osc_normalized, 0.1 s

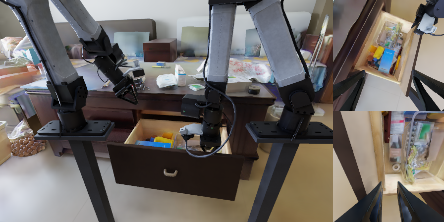R 83 -109 386, 9 0 -100, 99 -12 9, 32. L 210 174 548, 8 -57 -82, -97 -22 6, 98. Camera -408 1 801, 89 7 -45, 6 -100 -3

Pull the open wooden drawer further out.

[0.016, -0.005, 0.008, 0.000, 0.000, 0.000, 0.32, 0.005, -0.014, -0.061, -0.013, -0.017, -0.071, -1.00]
